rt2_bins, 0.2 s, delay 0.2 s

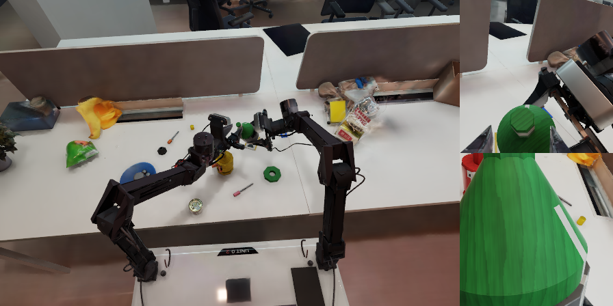R 453 -84 161, 11 90 -42, 96 1 28, 68. L 409 -25 255, 77 -62 -13, -59 -78 22, 38. Camera -153 14 913, 57 -2 -82, -6 -100 -2

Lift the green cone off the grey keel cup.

0 128 128 128 128 128 128 178 131 126 128 128 128 128 141
